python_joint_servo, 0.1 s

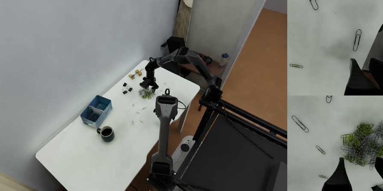R joints 11 139 -90 4 48 -74, 412 -202 74, -4 1 -100, 99 -14 -4, 58. L joints -60 134 -77 4 39 15, 187 -36 60, -1 1 -100, -98 -19 1, 26. Camera -98 575 1120, 38 -51 -77, -80 -60 0
right.servo_j([0.200, 2.430, -1.575, 0.066, 0.834, -1.288])
right.gripper.move(0.058)
left.servo_j([-1.044, 2.339, -1.351, 0.077, 0.674, 0.254])
left.gripper.move(0.026)

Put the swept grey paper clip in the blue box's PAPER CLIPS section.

right.servo_j([0.201, 2.443, -1.581, 0.059, 0.832, -1.297])
left.servo_j([-1.048, 2.402, -1.371, 0.084, 0.623, 0.255])
left.gripper.move(0.025)
